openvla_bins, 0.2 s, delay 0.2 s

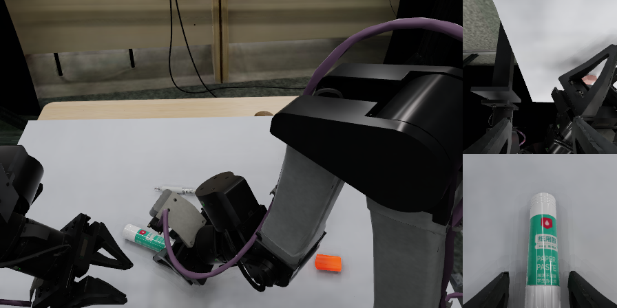R -105 154 636, -75 19 63, 39 -65 66, 44. L -147 168 510, 70 49 52, -4 -70 71, 43. Camera 578, 0 -71 -70

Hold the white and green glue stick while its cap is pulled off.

128 128 128 128 128 128 125 128 128 128 128 128 128 124
